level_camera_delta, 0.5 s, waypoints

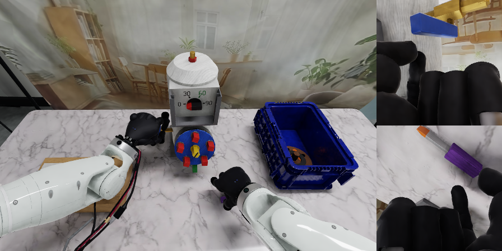R 113 585 244, -20 98 -7, 11 -5 -99, 24, tips -15 -140 196, -4 -166 190, -30 -138 95, -13 -136 83, 2 -128 80. L -71 474 419, 67 68 30, 4 -44 90, 0, tips -20 164 175, -13 156 170, -29 139 86, -18 136 76, 1 130 70. Camera 624, 0 73 68, 100 0 0

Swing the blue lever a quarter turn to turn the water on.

R516435494459518556504t501499500i500500500l500500500 L483522498498497495500l500500500
